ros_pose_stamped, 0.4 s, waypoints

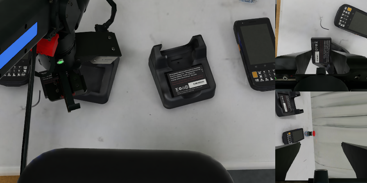R 349 -222 219, 92 33 -23, 26 -4 97, 83. L 454 146 92, 15 8 -99, 93 31 17, 46. Camera -9 4 849, 50 1 -87, 2 -100 0
right_pose: {position: {x: 0.3493, y: -0.2224, z: 0.2187}, orientation: {x: 0.489, y: 0.612, z: 0.530, w: 0.324}}
right_gripper: {position: 0.0828}
left_pose: {position: {x: 0.4542, y: 0.1456, z: 0.0917}, orientation: {x: 0.581, y: 0.809, z: 0.077, w: 0.038}}
left_gripper: {position: 0.0456}

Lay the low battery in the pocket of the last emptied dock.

right_pose: {position: {x: 0.3493, y: -0.2227, z: 0.2185}, orientation: {x: 0.489, y: 0.612, z: 0.530, w: 0.324}}
right_gripper: {position: 0.0834}
left_pose: {position: {x: 0.4687, y: 0.1248, z: 0.0892}, orientation: {x: 0.701, y: 0.696, z: 0.128, w: 0.088}}
left_gripper: {position: 0.0000}
